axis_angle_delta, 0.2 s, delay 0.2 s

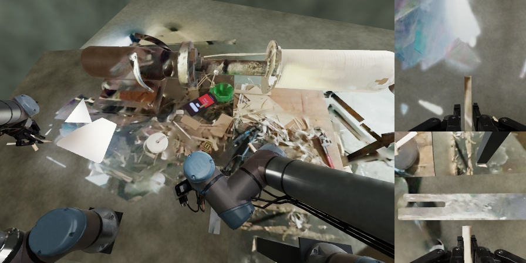R 194 26 327, 0 0 -100, -100 2 0, 12. L 319 846 324, 1 0 -100, -99 -17 -1, 19. Camera 69 -20 1053, 45 13 -88, 14 -99 -8

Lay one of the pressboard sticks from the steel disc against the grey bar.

right position: -0.1 -0.2 -0.4; gripper: 2.5
left position: -0.1 -0.1 -0.6; rotation: -0.54 0.83 -0.14 0.3; gripper: 1.9
